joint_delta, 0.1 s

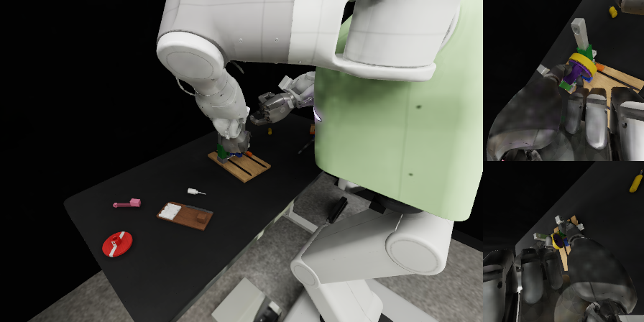R joints 30 -41 39 119 120 -4 30, 421 -50 212, 95 -3 -32, -1 -100 8, 29, tips -46 -77 197, -44 -114 198, -24 -79 96, -4 -83 91, 16 -88 80. L joints 104 -30 -46 92 87 -25 -3, 456 40 131, 52 -79 -33, -48 6 -88, 18, tips -42 81 194, -42 107 195, -25 76 99, -5 79 94, 14 82 85. Camera -67 610 564, 53 -62 -57, -76 -65 0

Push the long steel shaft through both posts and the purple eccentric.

R500500500500500500500501t500499500i500501500 L504504501492505490481482t500499500i500501500r500500500
